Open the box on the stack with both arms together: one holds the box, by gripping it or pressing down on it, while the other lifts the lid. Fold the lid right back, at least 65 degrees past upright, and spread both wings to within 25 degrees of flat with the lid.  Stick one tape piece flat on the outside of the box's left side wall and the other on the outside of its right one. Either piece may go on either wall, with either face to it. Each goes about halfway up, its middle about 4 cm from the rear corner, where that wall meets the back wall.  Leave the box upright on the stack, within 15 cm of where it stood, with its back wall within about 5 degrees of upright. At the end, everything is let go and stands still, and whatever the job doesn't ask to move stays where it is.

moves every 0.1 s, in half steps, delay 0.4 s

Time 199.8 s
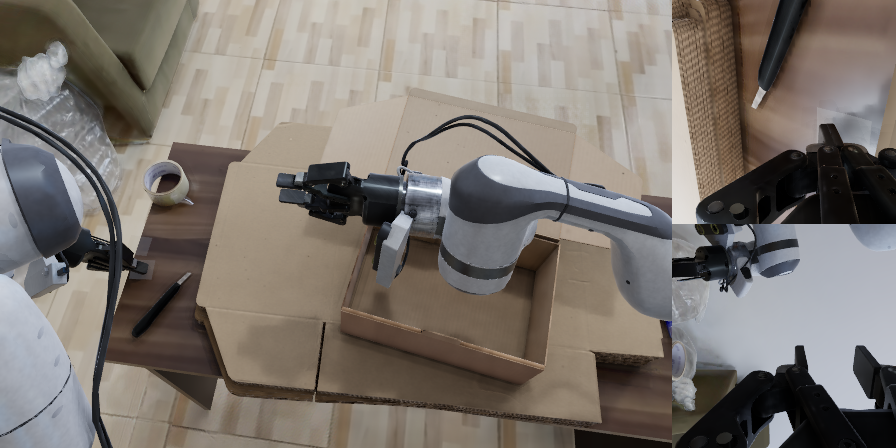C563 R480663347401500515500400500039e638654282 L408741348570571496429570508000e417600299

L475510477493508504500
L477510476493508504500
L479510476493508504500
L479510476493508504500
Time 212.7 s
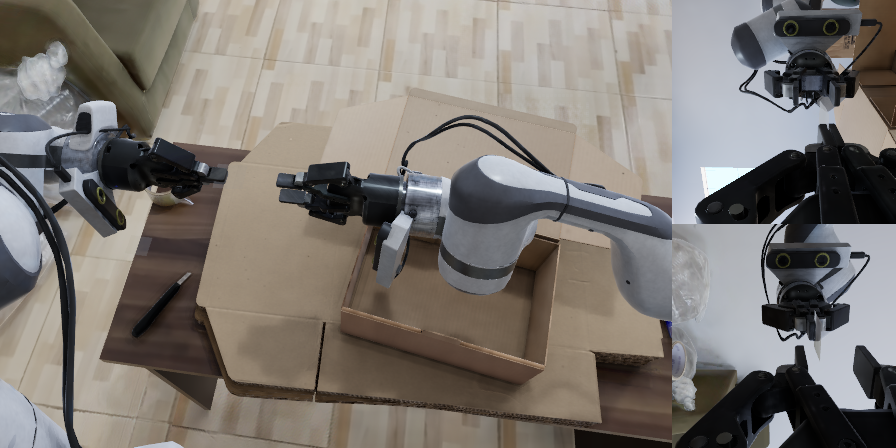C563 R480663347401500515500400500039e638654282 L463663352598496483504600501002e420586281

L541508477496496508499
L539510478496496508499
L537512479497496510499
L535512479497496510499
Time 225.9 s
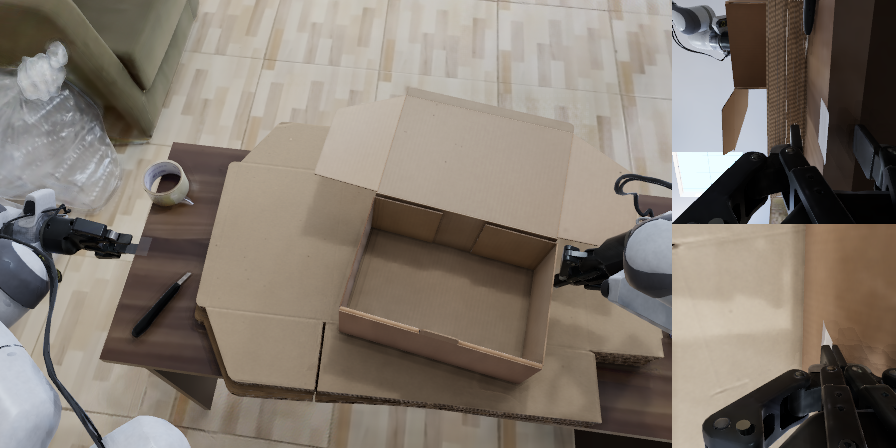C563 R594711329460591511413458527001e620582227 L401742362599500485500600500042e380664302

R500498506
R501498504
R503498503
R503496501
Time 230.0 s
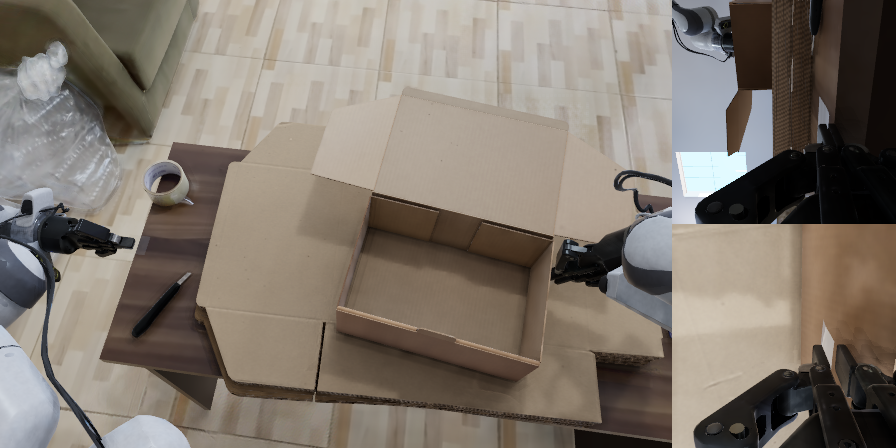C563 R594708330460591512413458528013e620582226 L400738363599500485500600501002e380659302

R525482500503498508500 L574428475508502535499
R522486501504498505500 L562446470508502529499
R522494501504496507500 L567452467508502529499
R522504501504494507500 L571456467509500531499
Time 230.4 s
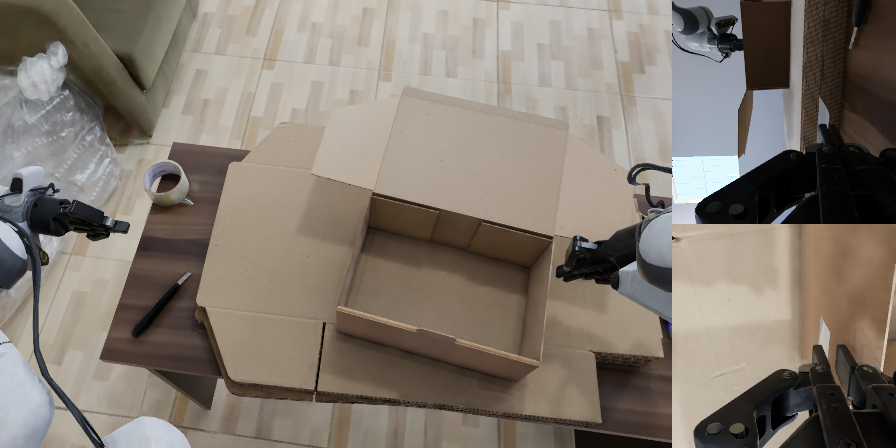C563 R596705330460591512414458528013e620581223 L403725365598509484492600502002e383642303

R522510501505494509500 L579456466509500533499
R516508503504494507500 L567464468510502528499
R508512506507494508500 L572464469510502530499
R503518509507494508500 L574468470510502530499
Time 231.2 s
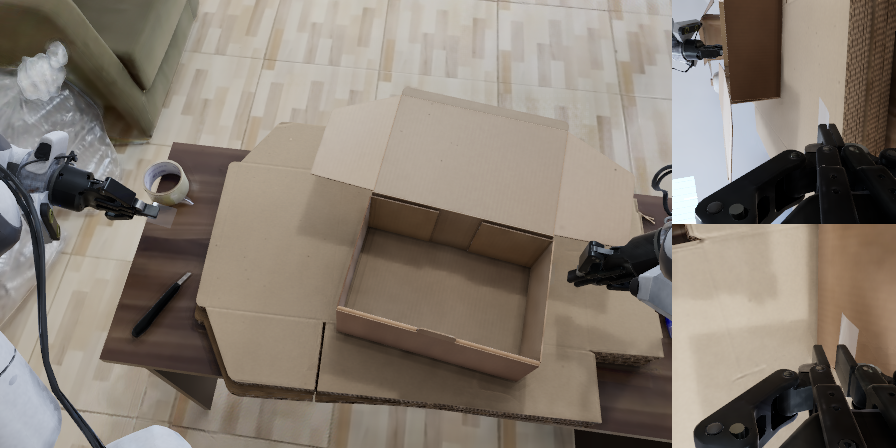C563 R601709328455588512416453529013e625584223 L423710363593532481469595507002e400609298

R491518518508498506500 L585472475509498533499
R493512517510498503500 L571476480507498527499
R489506518510498503500 L575474478507498527499
R483502518510498503500 L578478480508496529499
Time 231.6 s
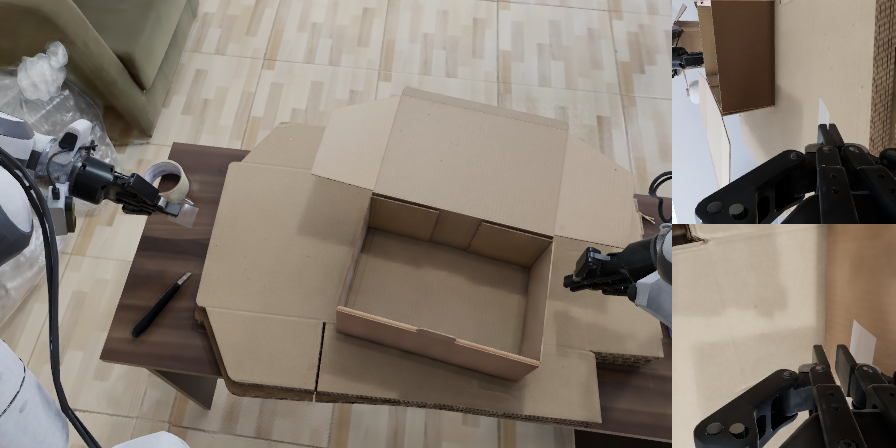C563 R600713328452587512417451528013e628586226 L434707361588543480458590512002e410598293

R479502518507498502500 L586480481509496531499
R482502515507498502500 L570482482508496525499
R482502515507498502500 L574482481509498526499
R482500515 L574484483509496526499
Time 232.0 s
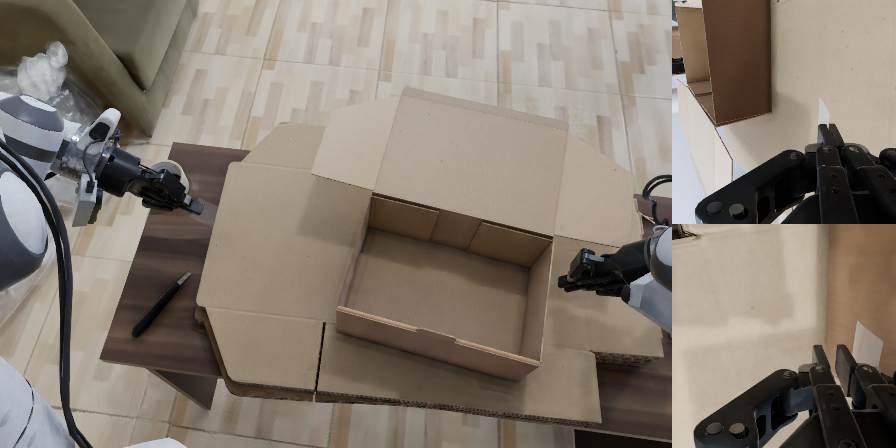C563 R599715329452587513418450527013e629587228 L445703361582554480448584515002e418590287

R480500515 L583486484510496530499
R481500513 L569488485508496525499
R483500512 L571490484509498526499
R483498512 L569494485509498526499
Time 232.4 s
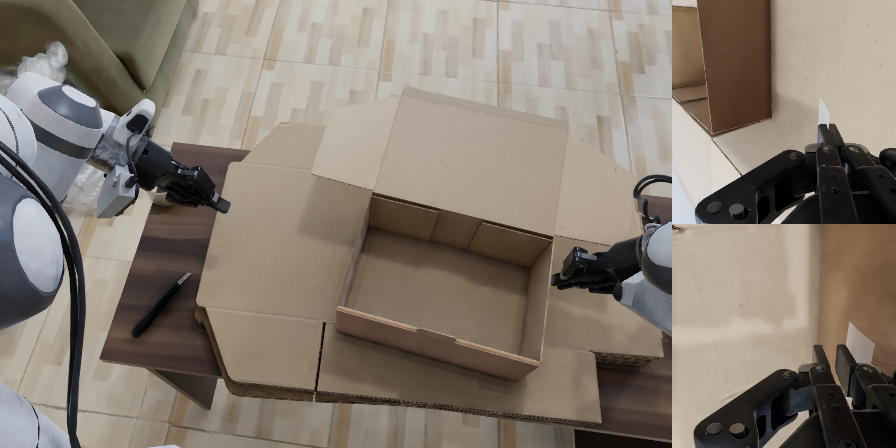C563 R596715330451586513417450526013e630587229 L457700360575564480439577518002e426584280

R481498513503504503500 L578498486510498530499
R483498512503504503500 L559500486509500526499
R485498512503504503500 L561502487508500529499
R487498511503504503500 L563508491509500531499
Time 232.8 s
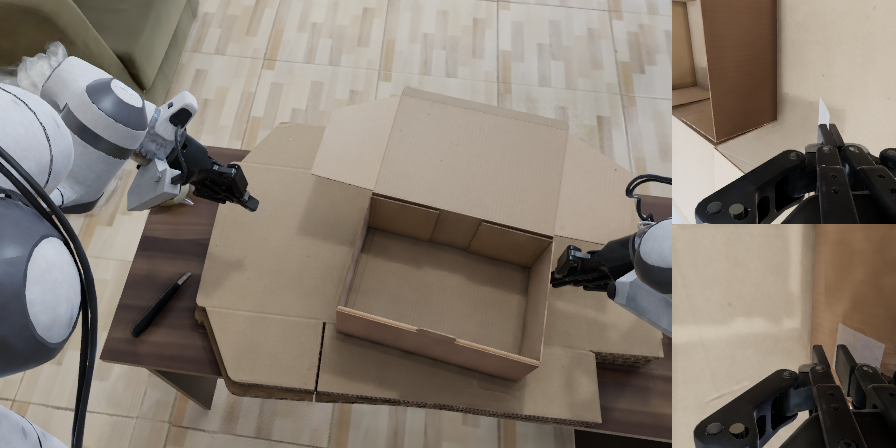C563 R594715331451586513417450524013e629587230 L470698360567572482431570520002e432581274

R489498510503504503500 L570512495511500532499
R489498510503504503500 L557510493509500526499
R498494507503504503500 L556520498508500525499
R507490502503504503500 L554528503508500525499
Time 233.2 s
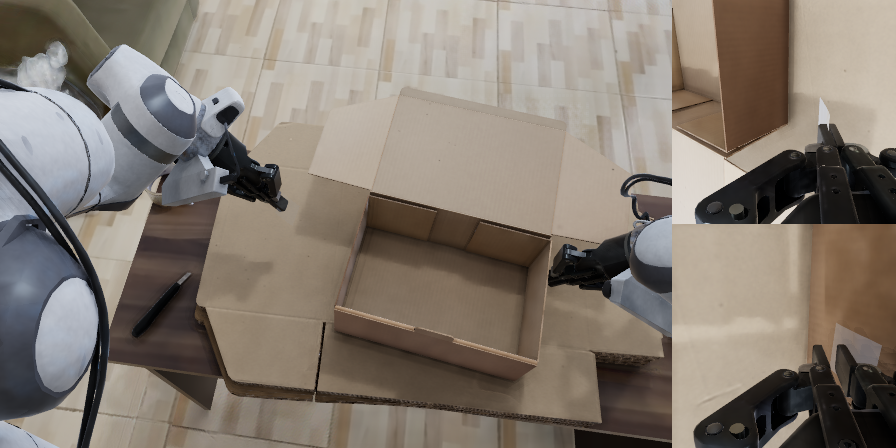C563 R593715332451586513417450524013e629587231 L482698359558580483424561522002e436579271

R513488500503504503500 L551534508510500524499
R535476490504504501500 L550546510508500518499
R553466482504504499500 L547554513506500513499
R564452472499502492507 L543556515504498507499
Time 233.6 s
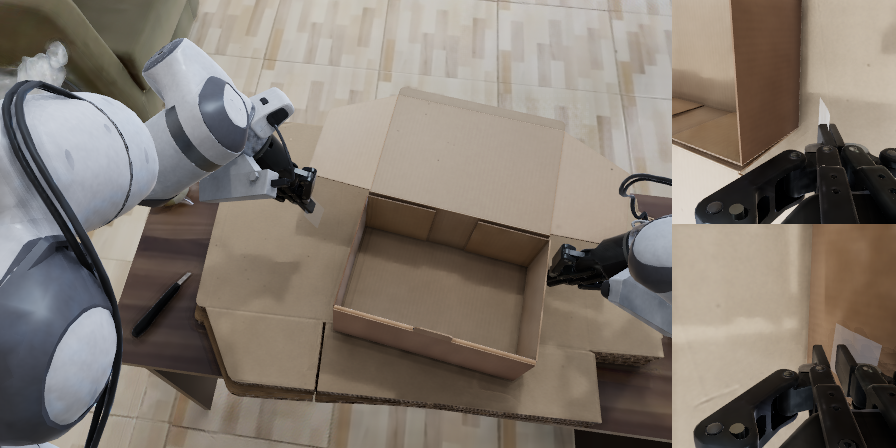C563 R593715332451586513417450524013e629587230 L493700359548586484417550525002e440579271

R572444463497498484507 L543556515504498505499
R569436461493496475523 L544544510
R565432461491496467517 L544530506
R554430467490498463532 L540518505
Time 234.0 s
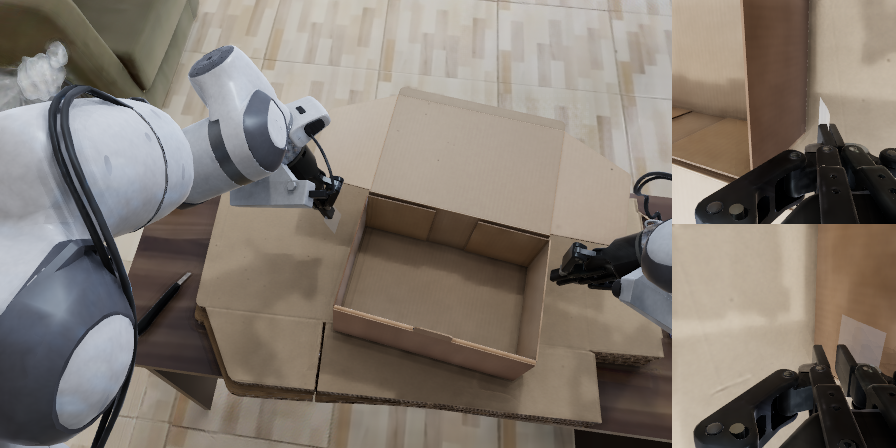C563 R598712331451586515418449527014e628586226 L501706358542590486414544526002e442581274

R545434472488498466523 L531508504
R537444479490500472515 L521504506
R533450485492500475523 L513504506
R528454490493502479518 L509504508
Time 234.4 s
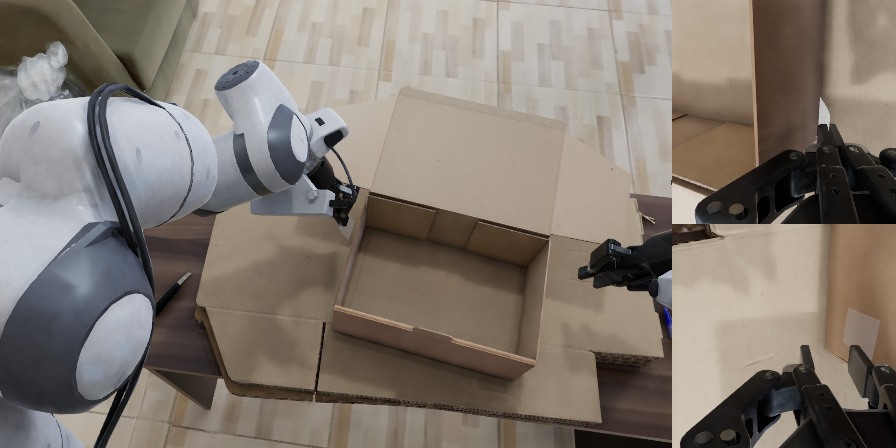C563 R606701326460591512413458527040e623583216 L507711358541590485414544526002e444583278

R525456492494502483518 L509506508
R521460495497502486512 L511506507
R520462495498500488500 L510506505
R517466494499500490500 L510506505
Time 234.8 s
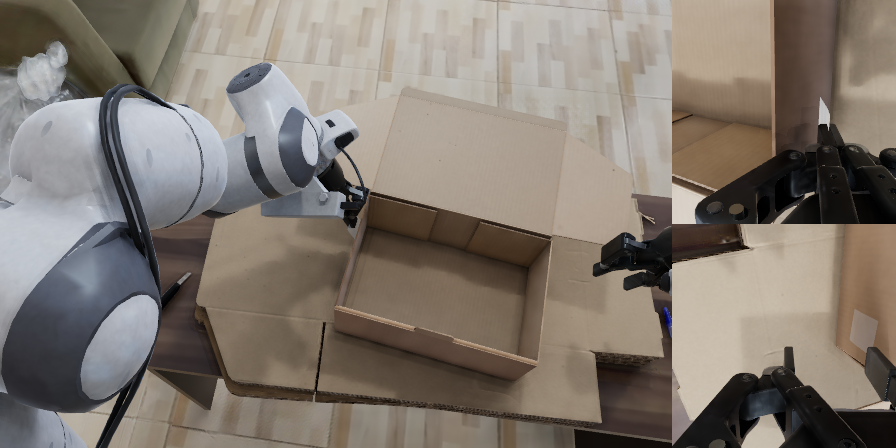C563 R609694324471596508409470528060e617581211 L510711358541590485414544526002e445583278

R515466495499500490515 L508506506
R515464495499500492515 L506506506
R514464497499502492513 L506506506
R514470497502502493500 L506506506
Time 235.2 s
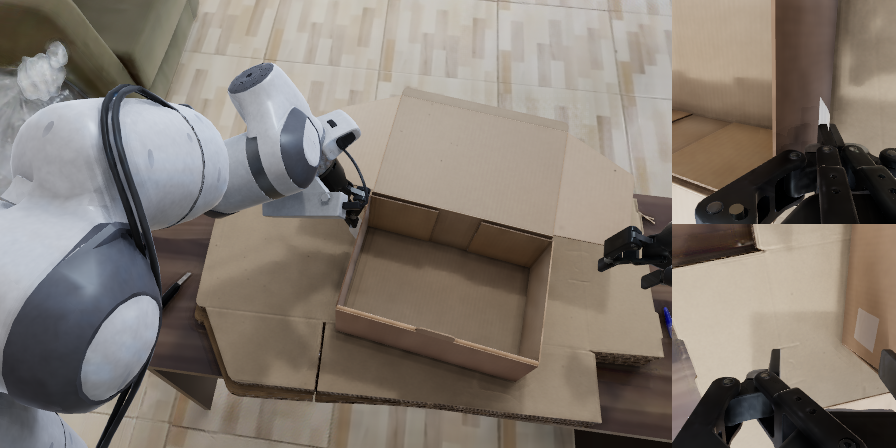C563 R611691323477597506407476528072e615580210 L510711357541590486414544526002e445583278

R514476497502502493500 L506506504
R511482496 L503504503
R511484496
R509484497
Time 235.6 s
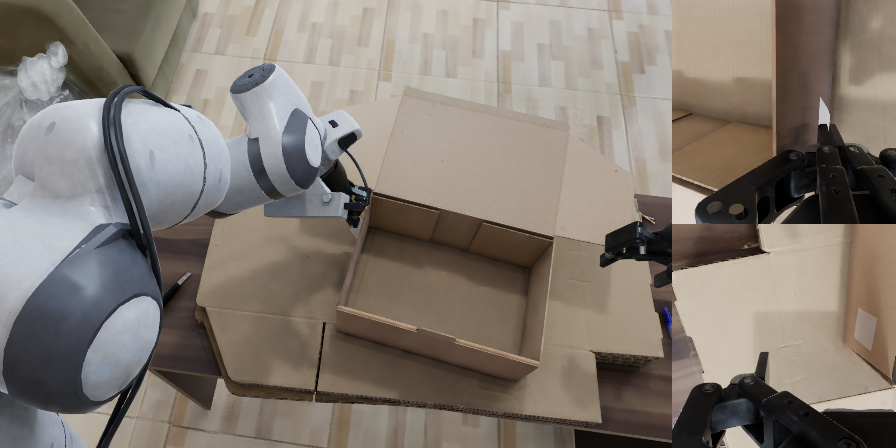C563 R611688323479598505407479529087e615580209 L511711358541590486414543526002e445583279

R509484497
R508486497
R506490498
R504494499
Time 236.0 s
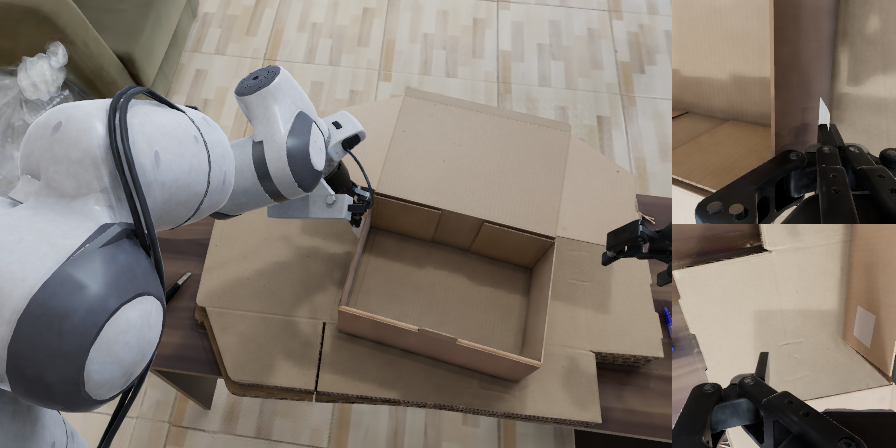C563 R611687323481598505406480529087e614580208 L512712358540591487413542527002e446584279

hold
hold
hold
hold
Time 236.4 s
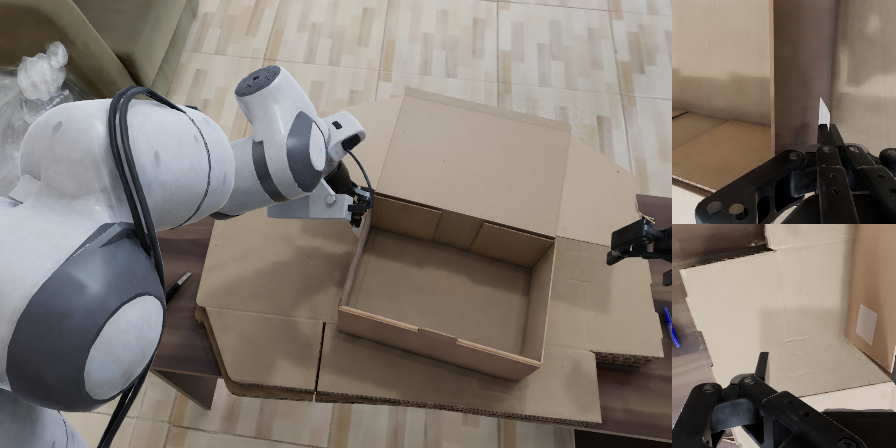C563 R613685322482598506406481529087e614580206 L512712358540591487413542527002e446584279

hold
hold
hold
hold
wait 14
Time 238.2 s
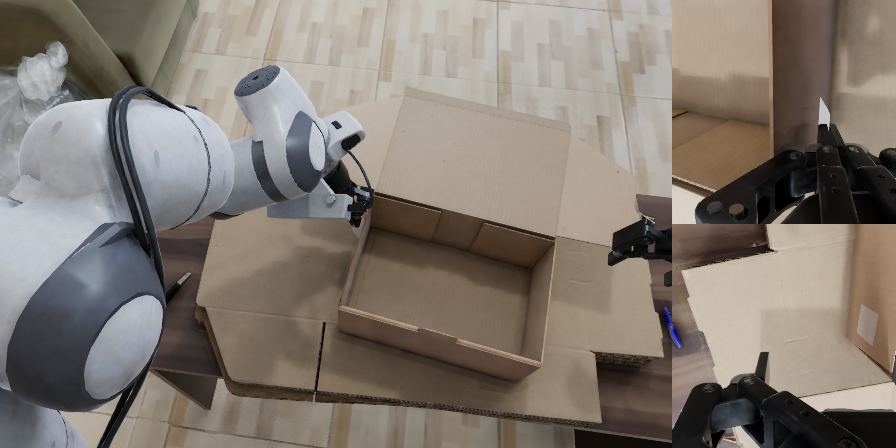C563 R613686322482598506406481529087e614580206 L511712358540591487413542526002e446584279

hold
L500498500500500500514
L500498500500500500512
L500498500500500500510
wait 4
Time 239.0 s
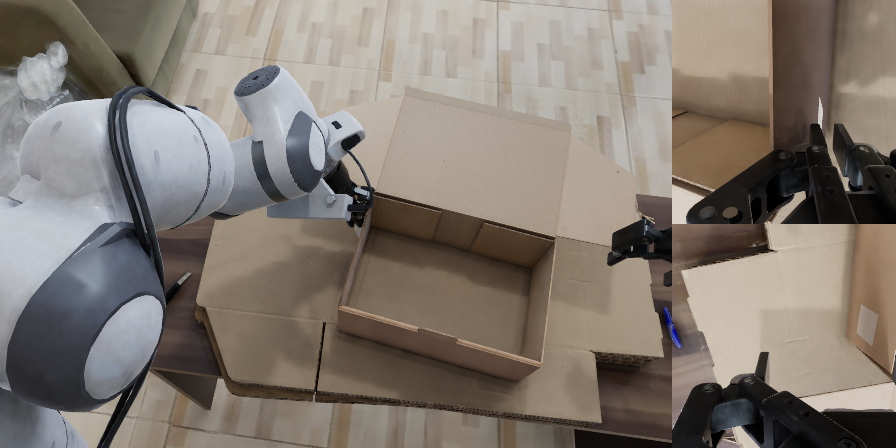C563 R613686322482598506406481529087e614580206 L511712358540591487413542526014e446584279

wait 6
L497498499
L497494499
L494480500
L490468501
L484458501
L481452500
L473462501497502497500
L468476500496504493500
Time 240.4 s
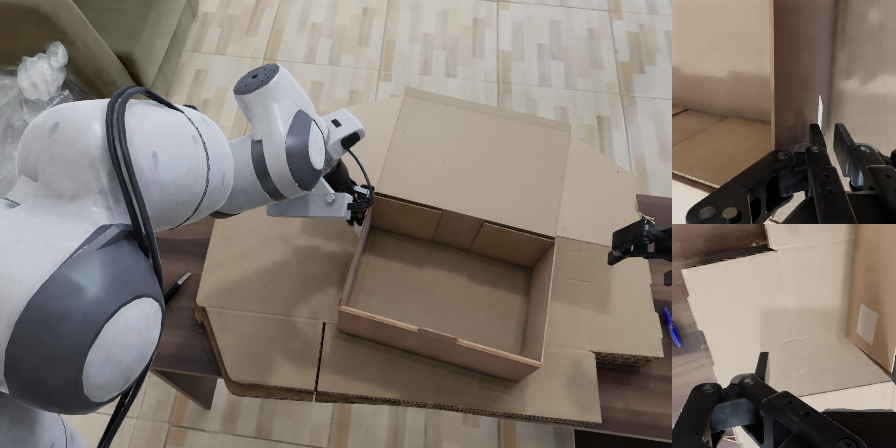C563 R613685322482598506406481529087e614580206 L511710359540591488413542527014e445583278

L468502500494504489500
L472524499493506486500
L487544498494504483500
L501560496494504483500
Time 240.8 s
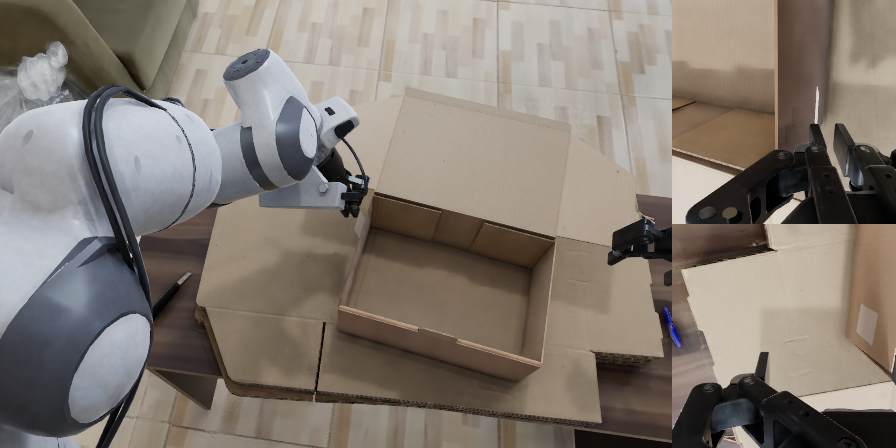C563 R613685322482598506406481529087e614580206 L508704360541591488413542526014e444582275

L516564492495502485500
L525560493497502486500
L536544494501500489500
L547528495501500491500
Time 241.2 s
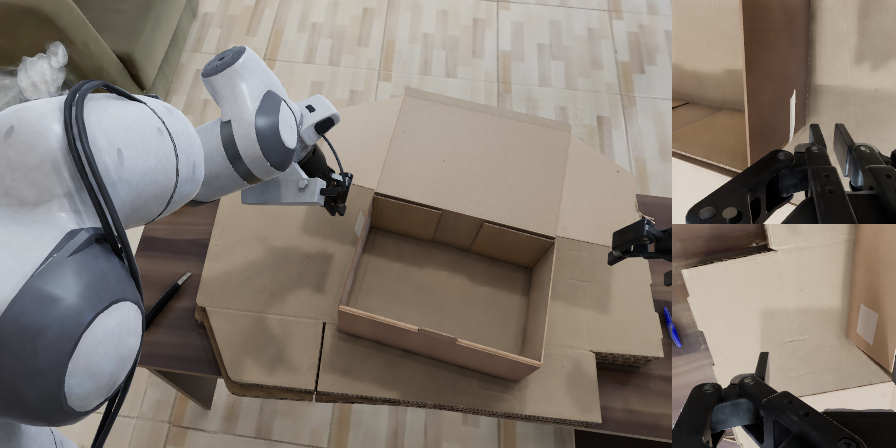C563 R613685322482598506406481529087e614580206 L503707360544589486415546526014e443582277

L552516493504500492500
L553510494504500492500
L549510494502500493500
L543510496502498493500
